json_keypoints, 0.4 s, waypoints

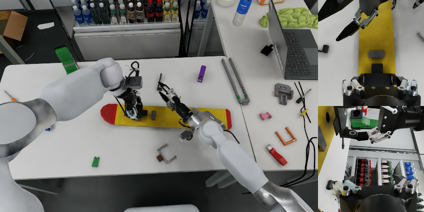R 664 21 124, 77 64 4, -9 4 100, 90. L 588 110 54, -3 -25 -97, -100 9 0, 76. Camera 168 37 896, 47 -1 -88, -3 -100 0
{"right": {"points": [572.4, -55.8, 119.0, 669.2, 18.8, 69.1, 659.8, 23.3, 178.4]}, "left": {"points": [590.7, 140.6, 170.1, 539.8, 114.3, 54.2, 635.5, 106.1, 53.9]}}

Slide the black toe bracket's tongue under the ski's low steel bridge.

{"right": {"points": [572.4, -55.8, 118.8, 669.2, 18.9, 69.1, 659.8, 23.1, 178.4]}, "left": {"points": [591.1, 133.9, 161.3, 548.0, 106.8, 45.4, 628.7, 100.1, 45.2]}}
